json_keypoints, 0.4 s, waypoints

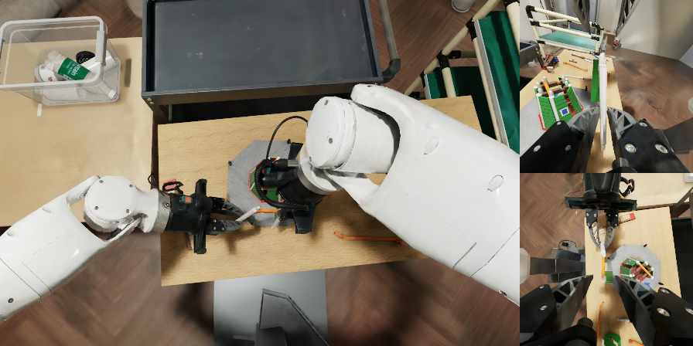R 387 -24 312, -14 28 -95, 99 -2 -15, 36. L 367 64 217, -9 -85 -53, -98 -2 20, 9. Camera 308 22 861, 24 -1 -97, -4 -100 0
{"right": {"points": [403.8, -57.7, 425.6, 360.0, -23.9, 315.6, 414.9, -24.8, 307.5]}, "left": {"points": [377.9, 165.4, 280.3, 352.4, 63.6, 220.2, 381.2, 64.1, 214.3]}}

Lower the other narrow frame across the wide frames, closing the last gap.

{"right": {"points": [404.1, -57.6, 425.4, 360.1, -23.9, 315.4, 414.8, -24.7, 307.2]}, "left": {"points": [378.9, 159.8, 279.2, 356.9, 57.1, 220.4, 376.4, 57.3, 216.0]}}
